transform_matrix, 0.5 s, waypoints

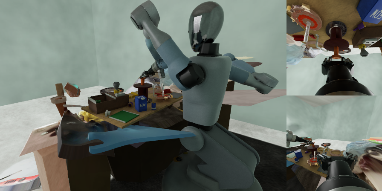R 301 -464 876, 90 34 -26, 35 -94 0, 104. L 510 -49 816, 84 -22 -49, 26 97 0, 46. Camera -327 901 1052, 63 -72 -29, -75 -66 -1
right matrix: 0.241 0.351 0.905 0.301 0.089 -0.936 0.339 -0.464 0.966 -0.001 -0.257 0.876; gripper: 0.104
left matrix: -0.476 0.255 0.841 0.510 0.128 0.967 -0.221 -0.049 -0.870 0.002 -0.493 0.816; gripper: 0.046

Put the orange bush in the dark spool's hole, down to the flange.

left matrix: -0.479 0.256 0.840 0.509 0.131 0.967 -0.220 -0.049 -0.868 0.005 -0.496 0.803; gripper: 0.000
